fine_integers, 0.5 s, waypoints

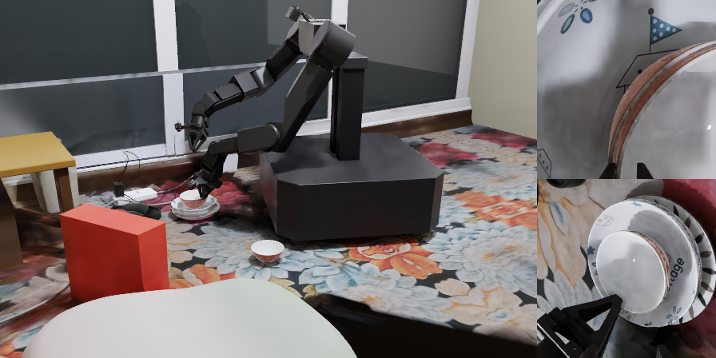R 582 -207 240, 26 53 -80, -34 -73 -59, 27. L 553 -45 91, 25 -28 -93, 64 -67 37, 9. Base. Camera 579 1967 890, -13 -93 -34, -99 14 0
58227,-20697,24000,-24546,5512,-1900,2748,55262,-4457,9074,25767,10338,1918,949,0,0,0

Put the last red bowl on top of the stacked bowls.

58296,-20717,23959,-24641,5538,-1885,2842,55209,-4515,10472,25767,10338,1918,2966,0,0,0
